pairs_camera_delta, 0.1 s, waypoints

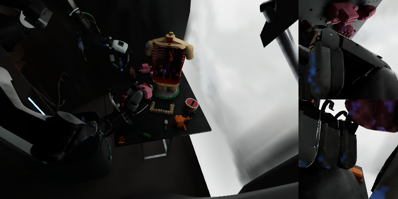R -18 -35 586, 72 -7 -69, -60 43 -67, 41, tips 50 112 75, 54 47 80, 28 80 14, 41 79 -2, 54 79 -14. L -172 -206 928, 9 99 11, 99 -9 6, 18, tips 39 -95 72, 39 -51 74, 23 -73 15, 37 -72 0, 52 -72 -12. Camera 630, -2 -65 -76

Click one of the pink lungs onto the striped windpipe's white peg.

R: position x=-7 y=+2 z=-4 rotation rx=+0.1 ry=-0.1 rz=+0.2 grip=-17 thumb thumb_x=+0 thumb_y=+0 thumb_z=+0 | L: position x=+3 y=-1 z=-14 rotation rx=-0.2 ry=+0.3 rz=+0.4 grip=-18
